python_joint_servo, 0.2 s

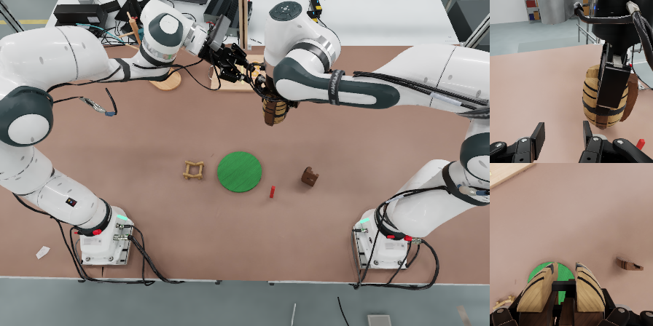R joints 49 -9 6 -115 -3 107 83, 305 -112 369, 6 -3 -100, -46 -89 -1, 83. L joints -28 3 -14 -113 -68 126 101, 396 -26 412, -20 -84 -51, -97 23 0, 48. Camera -281 -27 1123, 44 2 -90, 2 -100 -1
right.servo_j([0.849, -0.157, 0.104, -2.011, -0.051, 1.871, 1.454])
right.gripper.move(0.083)
left.servo_j([-0.490, 0.056, -0.246, -1.971, -1.190, 2.205, 1.758])
left.gripper.move(0.048)

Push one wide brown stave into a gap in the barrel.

right.servo_j([0.811, -0.194, 0.155, -2.058, -0.074, 1.904, 1.274])
right.gripper.move(0.044)
left.servo_j([-0.514, 0.182, -0.253, -1.860, -1.176, 2.233, 1.765])
